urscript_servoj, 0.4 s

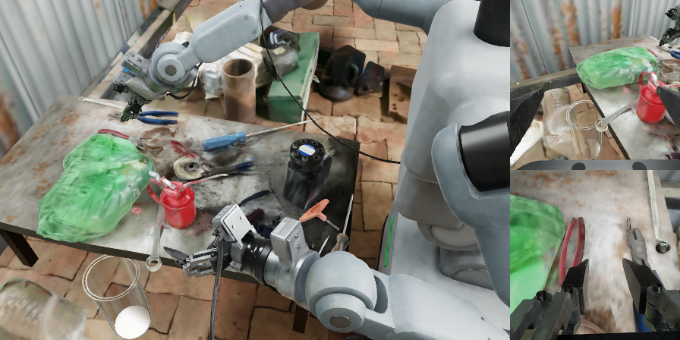R joints -150 -86 78 43 140 -22 29, 819 -88 66, 64 -8 -76, 8 -98 17, 34. L joints 98 -62 -73 -135 -37 35 27, 421 331 246, 93 -26 -26, -27 -96 -4, 101. Camera 169 717 859, 21 -66 -72, -95 -31 0
servoj([-2.6246, -1.5030, 1.3585, 0.7478, 2.4362, -0.3922, 0.5106]) # right
rq_move(169) # right
servoj([1.7144, -1.0860, -1.2726, -2.3518, -0.6539, 0.6059, 0.4658]) # left
rq_move(0) # left

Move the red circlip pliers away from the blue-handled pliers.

servoj([-2.6611, -1.5032, 1.4489, 0.7792, 2.4052, -0.3412, 0.5970]) # right
